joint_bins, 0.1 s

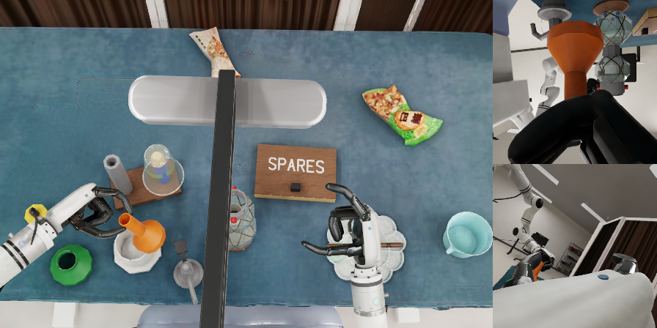R joints 4 -118 29 -64 -123 89 58, 332 -139 277, 12 89 43, 79 -35 50, 98, tips -2 75 139, -10 162 144, -18 70 92, -34 75 80, -51 77 69. L joints -43 -72 20 -73 94 79 -70, 353 208 189, -27 -94 -21, 96 -28 5, 24, tips -2 98 117, 17 122 145, 20 69 88, 37 74 78, 53 77 69. Camera 7 -18 1209, 42 0 -91, 0 -100 0

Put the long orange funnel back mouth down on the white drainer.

132 130 123 128 135 132 125 253 128 128 128 128 128 128 128 128 128 128 128 128 128 128 128 126 131 129 125 128 124 136 19 128 128 128 128 128 128 128 128 128 128 128 128 128 128 128
